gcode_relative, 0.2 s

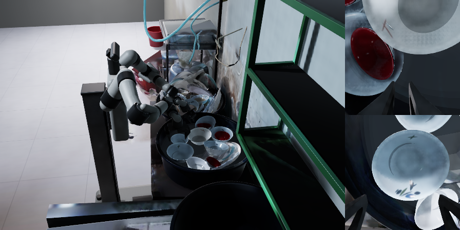R 305 -171 253, 1 0 -100, 100 4 1, 89. L 438 74 187, 42 -14 -90, -88 -29 -37, 17. Camera 99 -1529 1352, 11 82 -56, 99 -13 0

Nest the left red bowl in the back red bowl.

T2 G91 G1 X2.0 Y-1.2 Z-4.0 A-0.3 B-0.6 C0.6 S17.9
